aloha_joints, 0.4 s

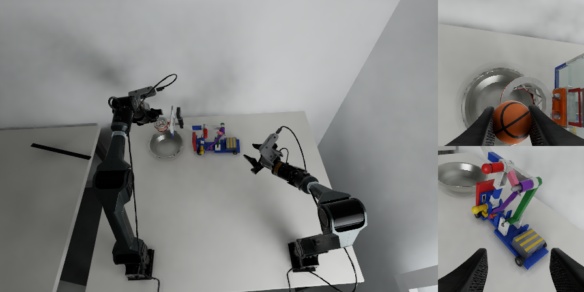R joints 7 86 -34 -62 -38 28, 360 -137 180, 69 61 -39, 71 -67 22, 56. L joints -1 113 -113 -9 63 -8, 498 269 245, 51 -13 -85, 10 -97 20, 31. Camera -187 15 1029, 57 -2 -82, -4 -100 -1
[-0.009, 1.971, -1.968, -0.154, 1.093, -0.135, 0.33, 0.120, 1.496, -0.586, -1.078, -0.663, 0.488, 0.60]

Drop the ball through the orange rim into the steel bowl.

[-0.058, 1.991, -1.954, -0.174, 1.006, 0.019, 0.00, 0.120, 1.496, -0.586, -1.078, -0.663, 0.488, 0.60]
